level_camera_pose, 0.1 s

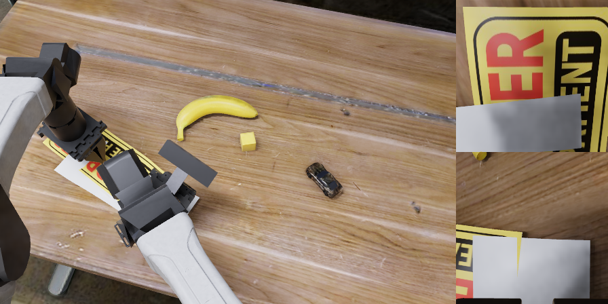R -132 734 291, 2 84 54, 82 29 -49, 0. L -242 733 407, 1 99 11, 61 -9 79, 0. Camera 750, 0 86 50, 100 0 0
R467683323502584554582529451000 L440683352501599511561491579000

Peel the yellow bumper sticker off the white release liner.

R466684324501583555582531452000 L441685353501599513561489579000
